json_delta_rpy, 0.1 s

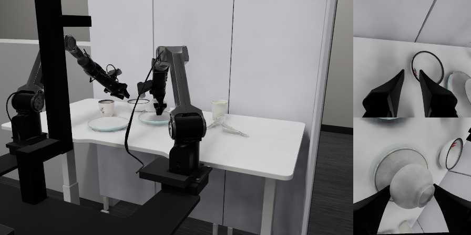R 464 37 77, 39 29 -87, 71 51 49, 96. L 569 278 75, 68 -30 -67, -15 -95 27, 33. Camera -818 -645 426, 88 40 -27, 42 -91 1

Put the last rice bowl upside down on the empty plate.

{"right": {"position": {"x": 0.0, "y": 0.7, "z": -5.7}, "rotation": {"roll": 0.0, "pitch": -0.2, "yaw": 0.4}, "grip": 0.70}, "left": {"position": {"x": 5.3, "y": -2.8, "z": -6.2}, "grip": 0.32}}
